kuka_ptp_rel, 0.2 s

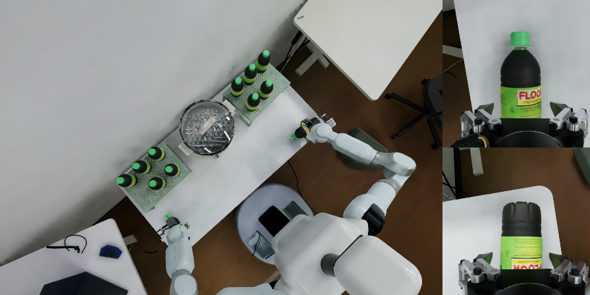R joints -73 27 21 101 142 27 69, 347 -503 48, 14 -23 -96, -98 13 -18, 89. L joints -48 -48 139 -88 -131 28 -14, 417 452 50, 2 17 -99, -14 -98 -17, 90. Camera 461 86 1594, 9 -8 -99, -67 -74 0

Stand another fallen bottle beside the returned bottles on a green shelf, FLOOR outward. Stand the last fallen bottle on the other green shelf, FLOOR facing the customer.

R: PTP_REL {A1 1.36, A2 1.43, A3 -1.48, A4 -2.36, A5 -0.78, A6 -1.07, A7 -1.15}
R: GRIP(85.3)
L: PTP_REL {A1 2.43, A2 -1.96, A3 1.17, A4 2.01, A5 -0.84, A6 -2.17, A7 1.98}
L: GRIP(85.7)
